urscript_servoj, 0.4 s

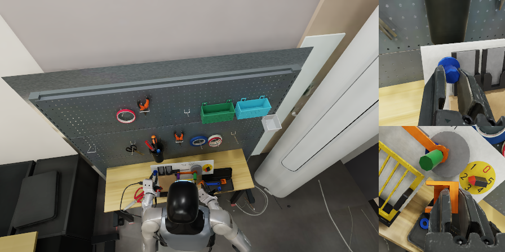R joints 20 -35 32 -42 -12 22 -9, 222 -87 213, 89 33 -32, 45 -74 50, 8. L joints 22 8 11 -35 -1 12 -16, 262 193 230, 99 -6 -16, -9 -98 -15, 15. Camera -149 -17 1328, 57 2 -82, 4 -100 0
servoj([0.3419, -0.6134, 0.5635, -0.7354, -0.2153, 0.3896, -0.1632]) # right
rq_move(229) # right
servoj([0.3831, 0.1411, 0.1863, -0.6178, -0.0147, 0.2104, -0.2837]) # left
rq_move(210) # left

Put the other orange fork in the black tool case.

servoj([0.2568, -0.4153, 0.1974, -0.3434, 0.2411, 0.4408, -0.1608]) # right
rq_move(255) # right
servoj([0.3838, 0.0579, -0.0384, -0.4721, 0.3470, -0.0136, -0.0313]) # left
rq_move(255) # left
